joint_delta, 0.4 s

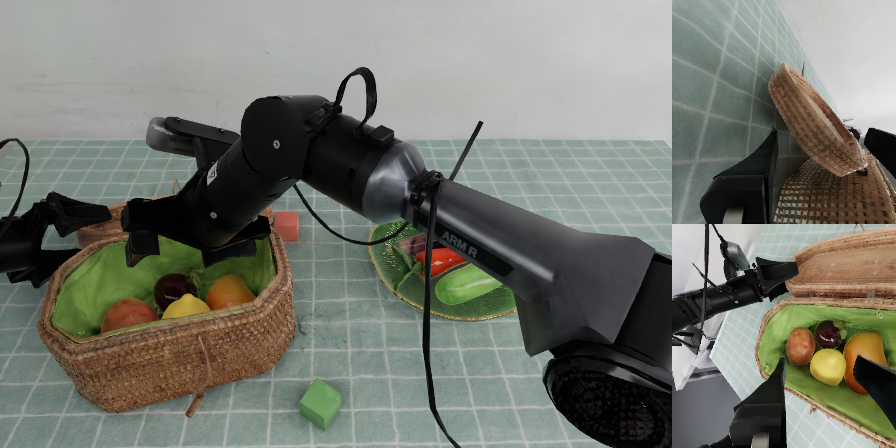R joints 49 133 -130 19 55 20, 353 195 167, 17 63 -76, 44 -74 -51, 78. L joints 31 121 -70 -84 60 67, 468 358 82, 67 -59 -45, 1 -59 80, 93. Camera 16 33 517, 74 -2 -68, -2 -100 1

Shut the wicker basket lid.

R462417601417468523501 L453526441477469533501
